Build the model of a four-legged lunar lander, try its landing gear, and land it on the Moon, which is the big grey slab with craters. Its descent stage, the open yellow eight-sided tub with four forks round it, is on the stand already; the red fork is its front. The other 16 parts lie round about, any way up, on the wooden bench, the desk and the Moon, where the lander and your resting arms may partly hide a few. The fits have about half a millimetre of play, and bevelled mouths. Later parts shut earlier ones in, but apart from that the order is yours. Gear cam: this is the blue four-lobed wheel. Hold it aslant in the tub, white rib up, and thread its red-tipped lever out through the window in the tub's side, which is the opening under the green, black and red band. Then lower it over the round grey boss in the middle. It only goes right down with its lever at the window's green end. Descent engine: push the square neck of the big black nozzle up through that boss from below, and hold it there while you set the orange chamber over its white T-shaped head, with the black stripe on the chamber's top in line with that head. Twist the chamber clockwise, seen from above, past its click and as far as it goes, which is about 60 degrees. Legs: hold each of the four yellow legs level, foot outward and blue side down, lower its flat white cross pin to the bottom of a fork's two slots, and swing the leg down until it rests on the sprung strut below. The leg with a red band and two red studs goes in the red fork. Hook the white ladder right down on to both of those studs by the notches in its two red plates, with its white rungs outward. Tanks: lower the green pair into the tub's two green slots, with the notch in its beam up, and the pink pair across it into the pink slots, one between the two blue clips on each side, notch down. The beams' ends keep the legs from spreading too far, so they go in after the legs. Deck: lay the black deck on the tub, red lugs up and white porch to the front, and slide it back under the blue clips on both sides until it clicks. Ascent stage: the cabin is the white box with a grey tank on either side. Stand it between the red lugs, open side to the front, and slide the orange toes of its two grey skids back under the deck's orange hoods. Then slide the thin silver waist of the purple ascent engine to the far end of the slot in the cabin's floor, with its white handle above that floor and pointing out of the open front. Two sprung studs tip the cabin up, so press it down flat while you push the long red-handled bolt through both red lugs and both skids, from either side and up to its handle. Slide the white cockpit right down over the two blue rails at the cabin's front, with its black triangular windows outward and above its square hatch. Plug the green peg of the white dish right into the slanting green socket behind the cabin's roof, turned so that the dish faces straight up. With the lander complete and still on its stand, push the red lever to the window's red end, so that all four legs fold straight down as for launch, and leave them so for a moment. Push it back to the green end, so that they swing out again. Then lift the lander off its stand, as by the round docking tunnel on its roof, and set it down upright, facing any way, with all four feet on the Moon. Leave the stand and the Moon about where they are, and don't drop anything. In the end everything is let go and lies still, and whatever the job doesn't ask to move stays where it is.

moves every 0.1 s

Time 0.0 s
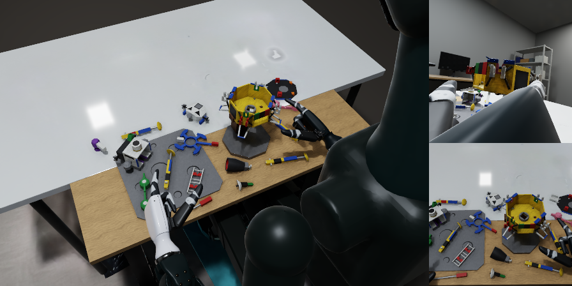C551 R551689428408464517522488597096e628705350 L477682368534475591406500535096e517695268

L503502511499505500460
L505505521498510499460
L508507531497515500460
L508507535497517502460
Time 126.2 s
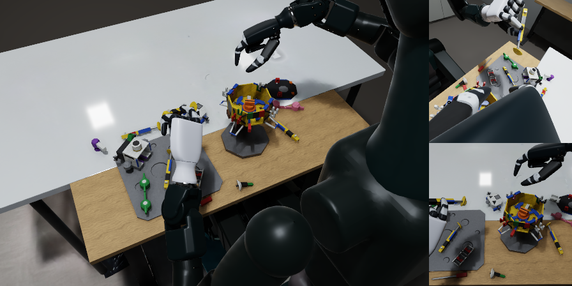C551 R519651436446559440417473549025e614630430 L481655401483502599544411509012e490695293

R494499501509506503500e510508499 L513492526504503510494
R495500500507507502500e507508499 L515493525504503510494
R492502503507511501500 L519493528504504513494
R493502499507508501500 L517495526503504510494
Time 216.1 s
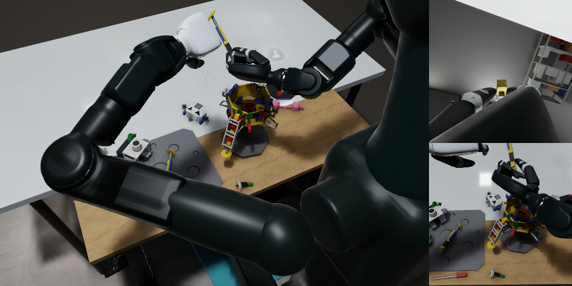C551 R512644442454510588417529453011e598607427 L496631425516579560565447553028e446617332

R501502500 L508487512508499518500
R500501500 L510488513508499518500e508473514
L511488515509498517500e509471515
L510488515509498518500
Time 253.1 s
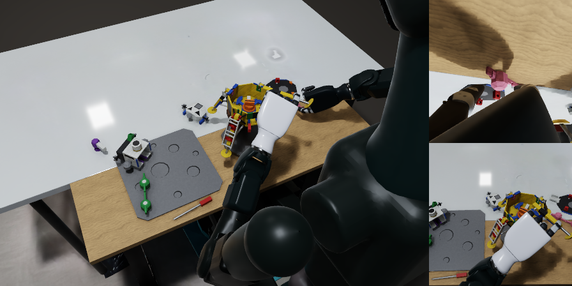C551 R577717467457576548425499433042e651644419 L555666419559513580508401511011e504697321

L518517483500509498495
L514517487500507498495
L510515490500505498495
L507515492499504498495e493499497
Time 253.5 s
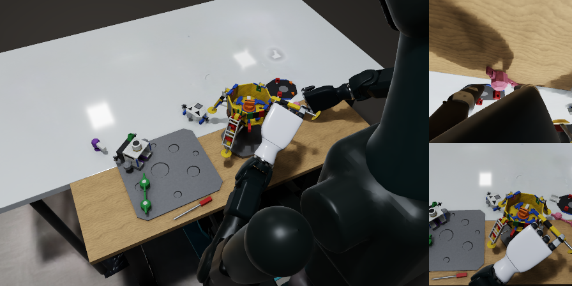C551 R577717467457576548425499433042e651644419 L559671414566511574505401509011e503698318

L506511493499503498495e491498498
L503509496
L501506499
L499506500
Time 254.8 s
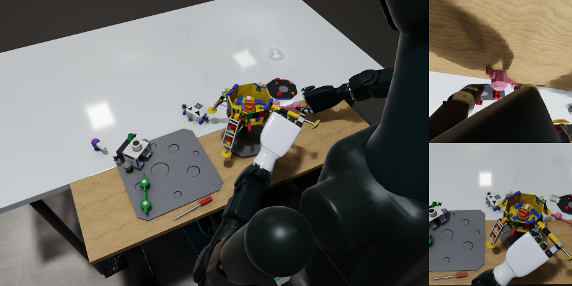C551 R577717467457576548425499433042e651644419 L559677413568511572505401510011e501697318

L496501506
L496501505500500502495
L498502503
L499501502
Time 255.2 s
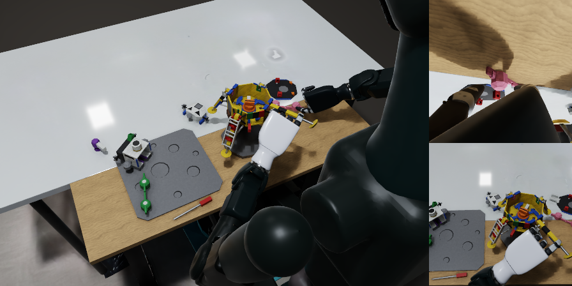C551 R577717467457576548425499433042e651644419 L559678415568512572507401510011e500697319

hold
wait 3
L499500500499499501495
L499501499499498502495
L500503499
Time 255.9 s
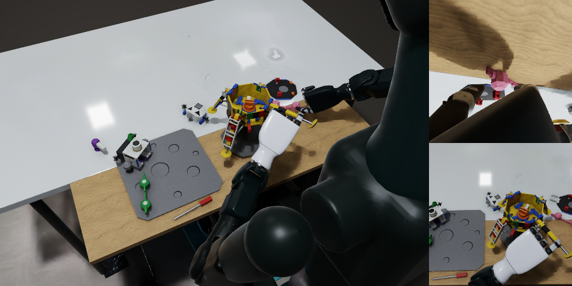C551 R577717467457576548425499433042e651644419 L559678415567514573509401511011e500697319

L501506499
L501507500
L500506499
L500506500
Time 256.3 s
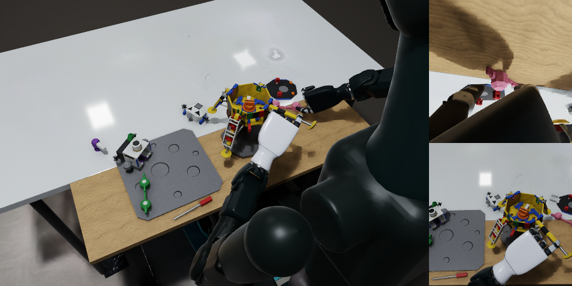C551 R577717467457576548425499433042e651644419 L558680415567514573509401511011e500697318

L500507500
L500507500
L499508500
L499507500
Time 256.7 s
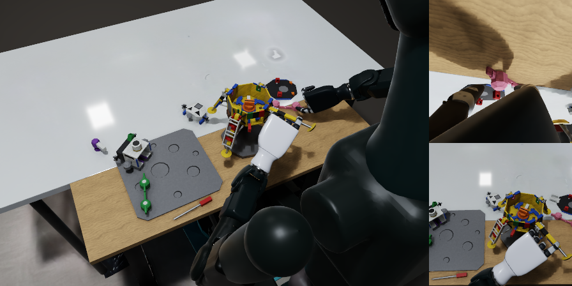C551 R577717467457576548425499433042e651644419 L558682415567514573509401511011e500697318

L500506500
L500504500
L500503500
L499502500
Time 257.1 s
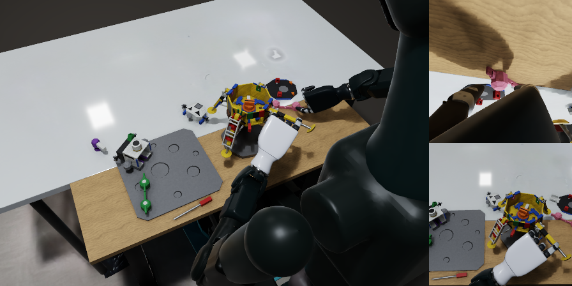C551 R577717467457576548425499433042e651644419 L558683415567514573509401511011e501697318

L499502500
L500502500
L500502500
L499502500
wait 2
L500501499499501499524
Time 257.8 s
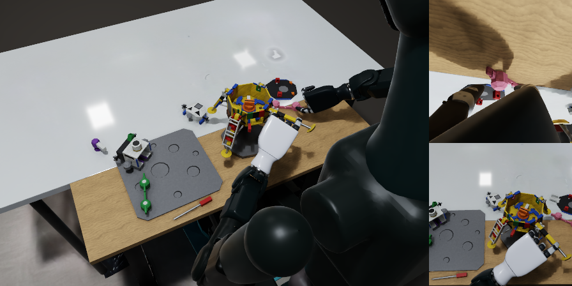C551 R577717467457576548425499433042e651644419 L558683415566514573509401511012e501697318

L501501499499501499524
L501501499499501499514
L501499499500501499505
L500499500501501502500
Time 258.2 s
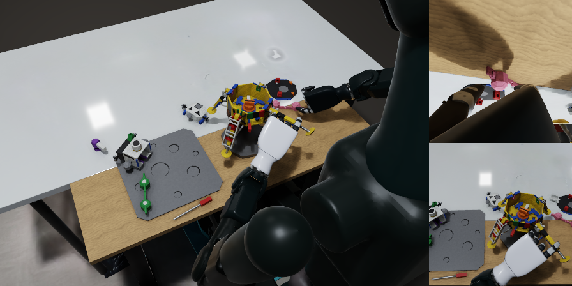C551 R577717467457576548425499433042e651644419 L558684415567514573508401512022e501697318

L499500501503500504500
L499503501505500507500
L499504501506500508500
L498505501506500509500
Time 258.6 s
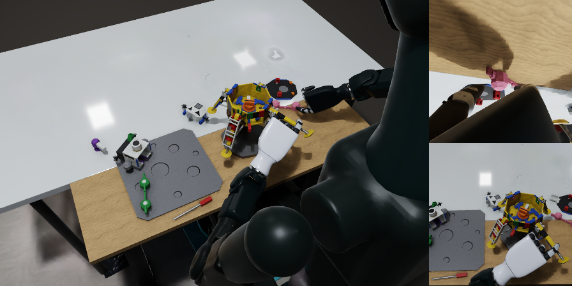C551 R577717467457576548425499433042e651644419 L558685415565516574517402506022e500697319

L498505501507500510500
L498506502508500512500
L498507503508501513500
L497506503508501512500
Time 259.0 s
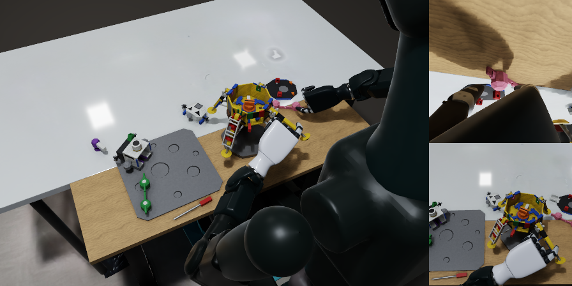C551 R577717467457576548425499433042e651644419 L558689415563519576533406496023e497695321

L496505503507500511500
L497504502506500508500
L497503502506500508500
L497504503506500510500
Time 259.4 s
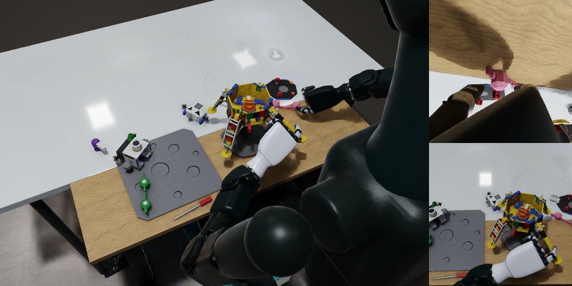C551 R577717467457576548425499433042e651644419 L557691416560520577542410490023e495694322

L497503502505501509500
L498501501503501504500
hold
hold
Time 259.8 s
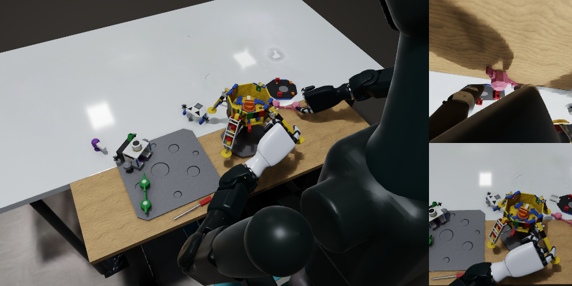C551 R577717467457576548425499433042e651644419 L556692416559521578548414486023e494693323

L501498500
L501498500
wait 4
L499501501502500503500
L498503502503500505500
L495505503506500509500
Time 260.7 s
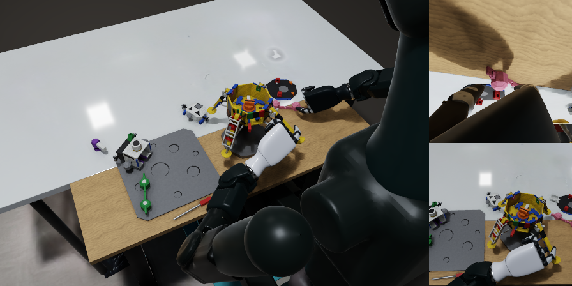C551 R577717467457576548425499433042e651644419 L556692417558520579553417482023e493693324

L492507504508499513500
L491508505508499514500
L492507505508500513500e498498503
L495505504504500508500e502501501
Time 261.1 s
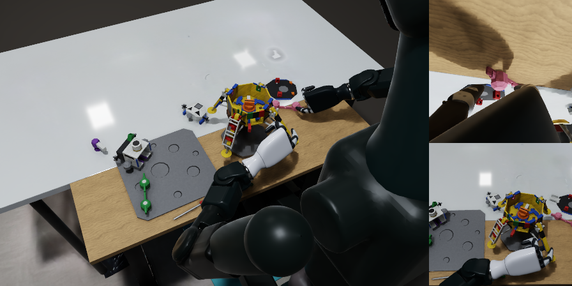C551 R577717467457576548425499433042e651644419 L554695417555522581567431473023e491691326

L494503505503499506500
L495504504505499508500
L495504503505499508500
L494504504505500508500
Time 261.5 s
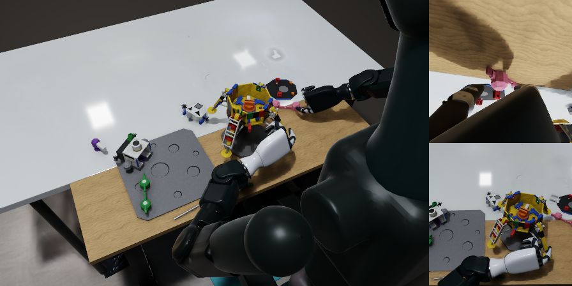C551 R577717467457576548425499433042e651644419 L552696419552521583574440469023e490691327

L494505504505500510500
L494505504505500509500
L496502502503499504500e500500500
L497501501
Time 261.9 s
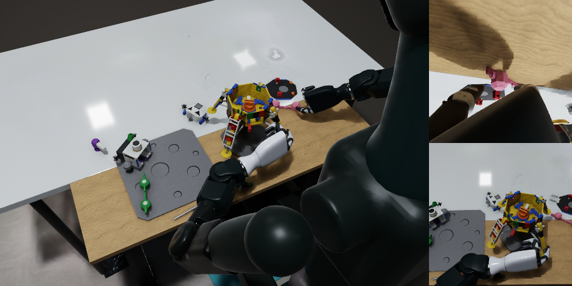C551 R577717467457576548425499433042e651644419 L551698420550521584579449466023e489690328

hold
hold
L499502500
L499502500
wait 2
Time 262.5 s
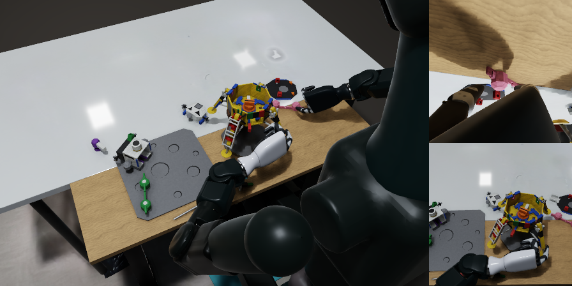C551 R577717467457576548425499433042e651644419 L551698420550521584579449466023e489690327

hold
L499500497499500500507
L498500494498500500507
L495497491499500500505
L493497489
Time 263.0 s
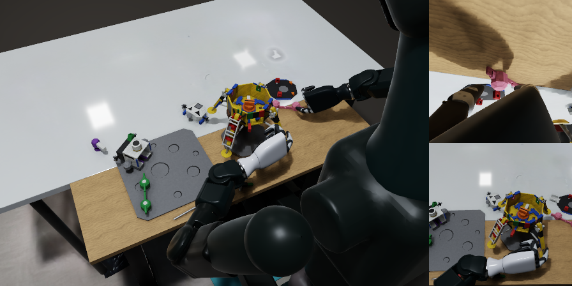C551 R577717467457576548425499433042e651644419 L550697417550523583579449466026e488690326

L493498492
L494498493
L495498494
L495497493
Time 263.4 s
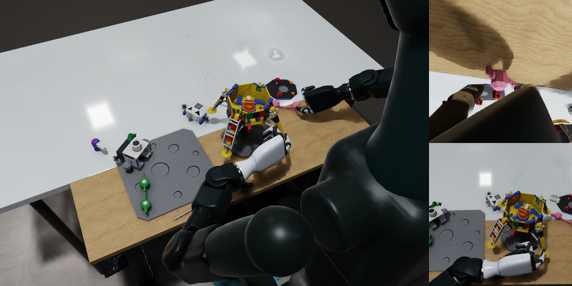C551 R577717467457576548425499433042e651644419 L549697414550523583579449466026e485690323

L495498493
L495498493
L496499494
L497499497
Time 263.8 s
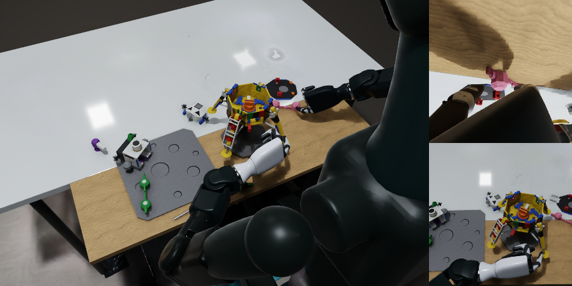C551 R577717467457576548425499433042e651644419 L547696412550523583579449466026e484690320

L498500499
hold
hold
hold
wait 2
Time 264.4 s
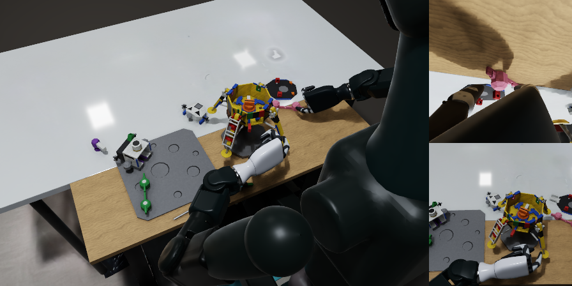C551 R577717467457576548425499433042e651644419 L547696412550523583579449467026e484690319

hold
hold
L491499494499499500519
L481499488498499501519
L472500481496499503512
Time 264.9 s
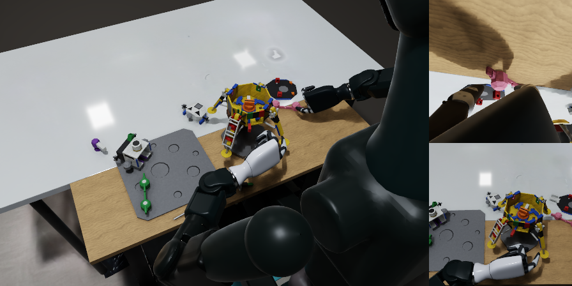C551 R577717467457576548425499433042e651644419 L543695409549525583579448468041e480689316

L468501478495499505505
L474500481496499504500
L473501481495499504500
L471502479494499505500
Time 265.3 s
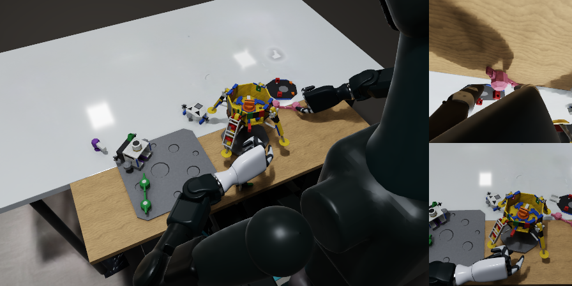C551 R577717467457576548425499433042e651644419 L534695403547531582582450472041e473685309

L469502478494499506500
L465503479493498506500
L465503480493497506500
L465503481493497506500
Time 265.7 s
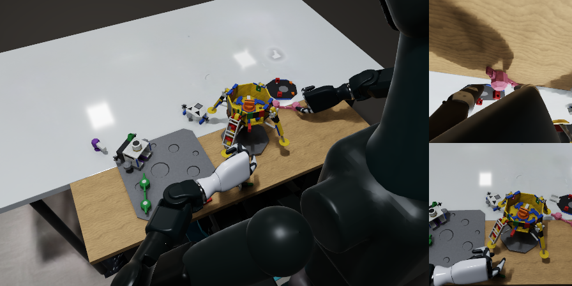C551 R577717467457576548425499433042e651644419 L520696394542543580586454479041e463676300

L464503483492497506500
L463503484492497506500
L464502485493497506500
L464504485493497506500
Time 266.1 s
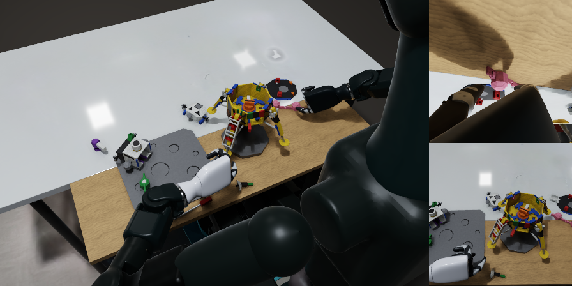C551 R577717467457576548425499433042e651644419 L506697389535554577590458488041e456667294

L464505485492497506500
L462505486491496506500
L476503492495498504500
L476502493495497504500
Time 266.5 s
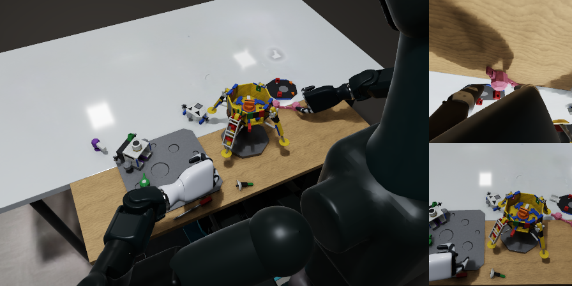C551 R577717467457576548425499433042e651644419 L495698384528563573593463496041e451659289

L471503491494496504500e488475495
L464504489493495506500e486470495
L459504491492494507500
L460504492492494506500
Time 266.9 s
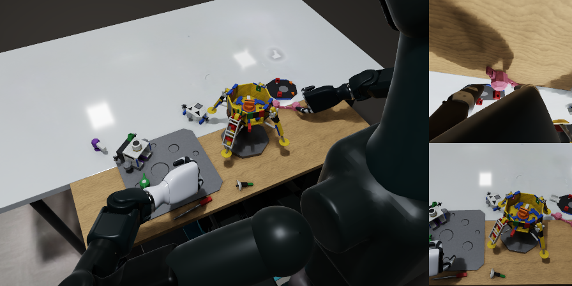C551 R577717467457576548425499433042e651644419 L482699381519571568595469506041e448651287

L461504493492494506500
L462505494493494506500
L462505496493493506500
L462505496493493505500e492479505
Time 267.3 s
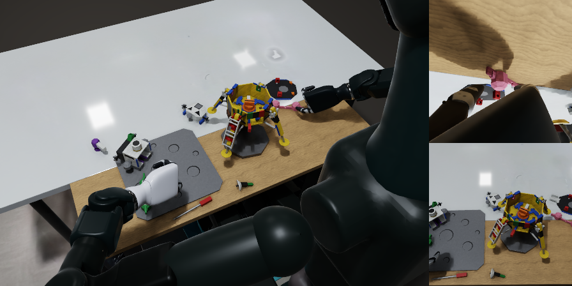C551 R577717467457576548425499433042e651644419 L468702379508578561596477518041e446646287

L464507503493492505500e492481512
L463508509493492506500
L470505512494493505500
L479508513497495503500
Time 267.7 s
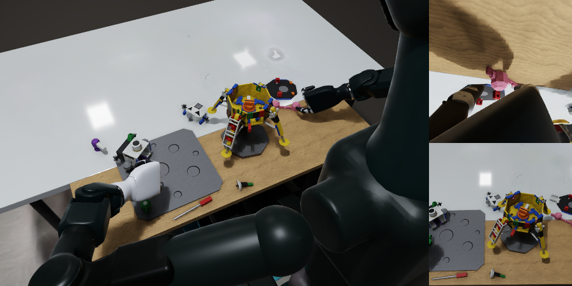C551 R577717467457576548425499433042e651644419 L454705381496584554594485530042e444641291

L487510513498497501500
L491511511498498501500e497497518
L494509509e497494516
L495503507
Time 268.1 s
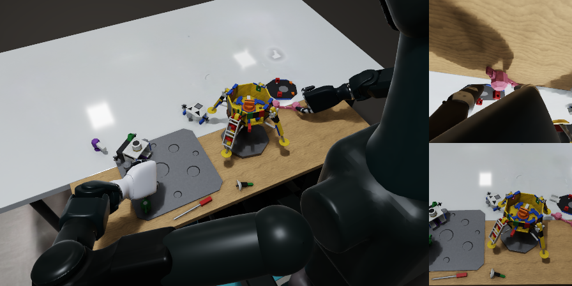C551 R577717467457576548425499433042e651644419 L451710383493585552593487533042e443641296

L497503507
L501505506
L502507505
L502507504e499497509
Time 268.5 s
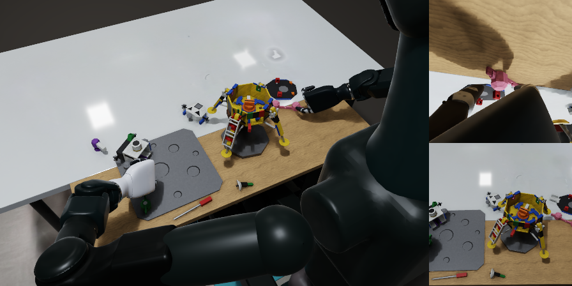C551 R577717467457576548425499433042e651644419 L450712385493585552593487534042e443642298

L501507504e498496510
L500505504
L499501504
L501500503
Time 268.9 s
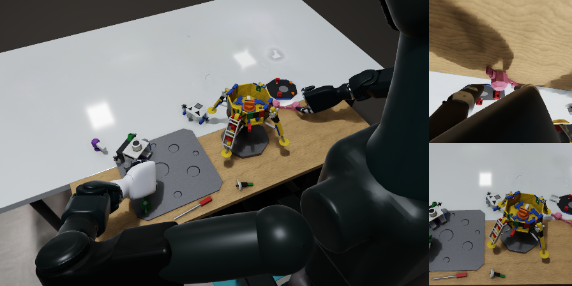C551 R577717467457576548425499433043e651644419 L450713386493585552594487533042e443642300

L501499502
L500499502
L500499502
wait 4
L500505503
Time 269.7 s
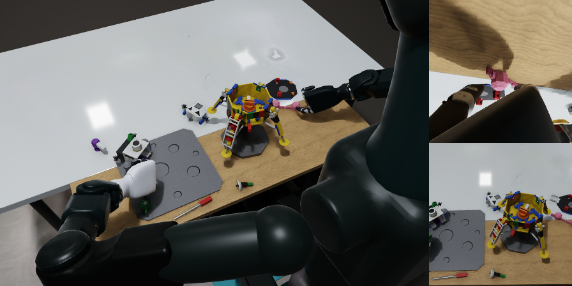C551 R577717467457576548425499433043e651644419 L450713386493585552594487533042e443642301

L501509505499499501500
L503511506
L503511505
L501508503
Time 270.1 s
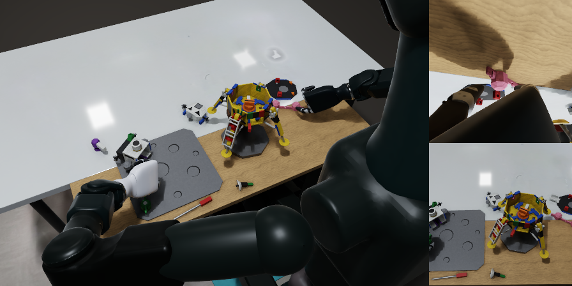C551 R577717467457576548425499433043e651644419 L451717389493585552593488534042e444644303

L499506502
L499506503
L499507504e500501509
L500507504e501501510
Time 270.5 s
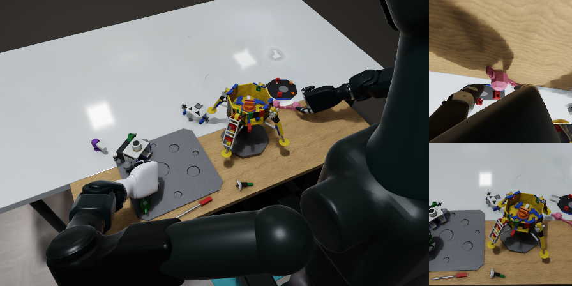C551 R577717467457576548425499433043e651644419 L450720390492585551593489534042e444646305

L500506504
L500503503
hold
hold
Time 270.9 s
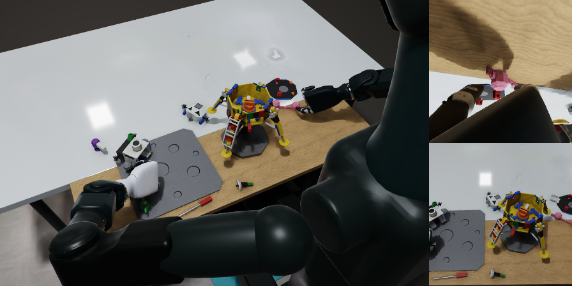C551 R577717467457576548425499433043e651644419 L450721391492585551593489534042e445646307

hold
L501499499500501499460
L500499500501501499460
L499500500501500500477
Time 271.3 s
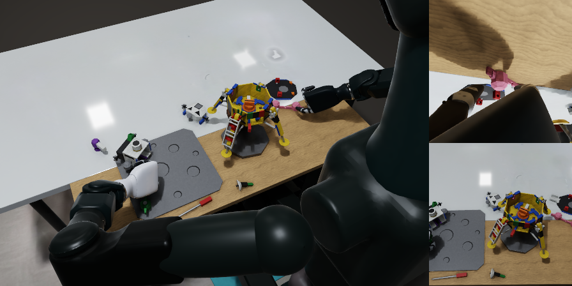C551 R577717467457576548425499433043e651644419 L450720391493585552594488533028e445646307

L500501500500500500477
L501500499500500500477
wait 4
L500490500
L500479500499500500490
L506468505500502499490
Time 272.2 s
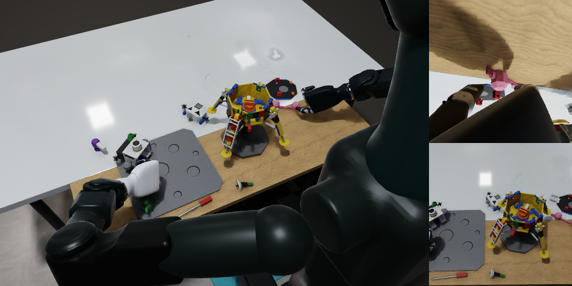C551 R577717467457576548425499433043e651644419 L452717390494586550594488533029e444644306

L510459514502503498490
L521454521503506496490
L526452523504507496490
L532453525504509495490e496474518
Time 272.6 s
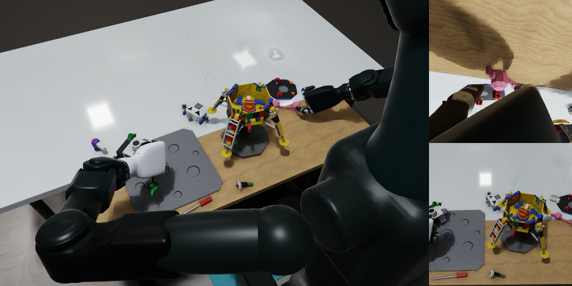C551 R577717467457576548425499433043e651644419 L460702396502585552595481527029e442637309

L535455526504510495490e497474523
L536458528504511497490
L539459529504511497490
L542462530503511497490
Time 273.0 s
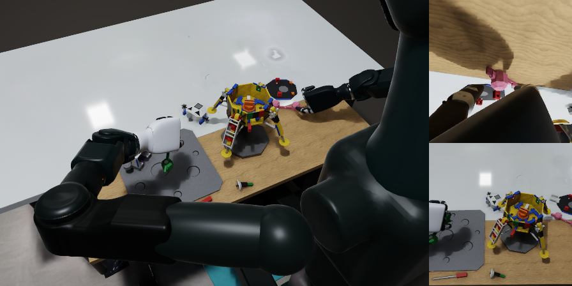C551 R577717467457576548425499433043e651644419 L473688405513583554596476515029e442629317

L542463530503512497490e505479536
L538467527503511498490e507477535
L532471524503510500490
L528476521502508500490
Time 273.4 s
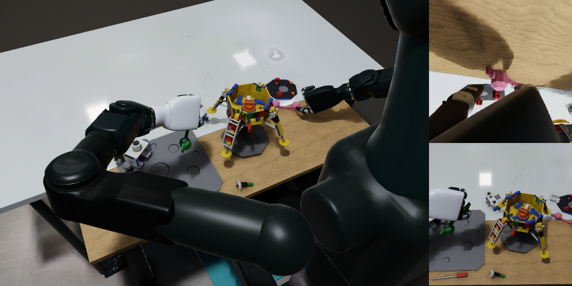C551 R577717467457576548425499433043e651644419 L486678414522581554596473501029e445623329

L529478520501508500490
L532479520501509501490e512478531
L532479520502509501490e514475532
L531479521502509503490
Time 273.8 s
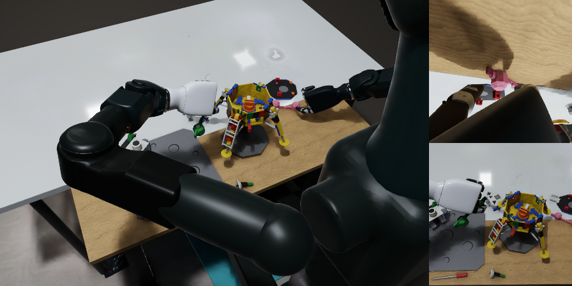C551 R577717467457576548425499433043e651644419 L497672420527582551596474491029e449618339

L531479521501509502490
L532481520501509502490
L532483520501508503490e522478532
L533484520501508503490e526475532
